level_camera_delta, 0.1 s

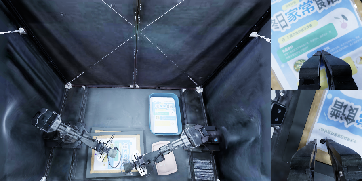R 28 1184 10, -31 94 -13, -39 0 92, 16. L -139 1182 85, 42 89 -18, -38 -1 -92, 0. Camera 1238, 3 90 44, 100 -3 0

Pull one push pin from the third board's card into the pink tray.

R504509504501500498491 L493507505502500503500
